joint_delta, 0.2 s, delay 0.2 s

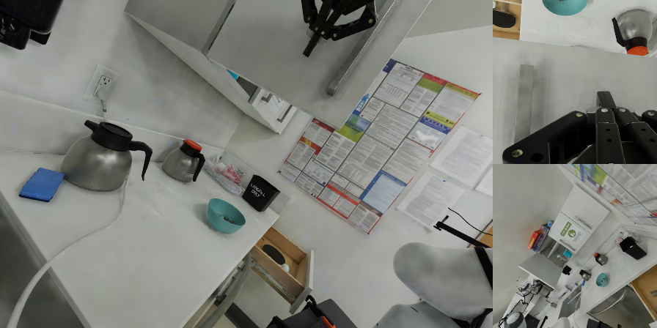R joints -46 -39 86 -79 -12 81 83, 347 405 558, 53 -55 -64, 72 69 1, 1. Camera 73 659 381, 70 -70 -15, -54 -65 53

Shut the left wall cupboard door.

R488492505508481488497499
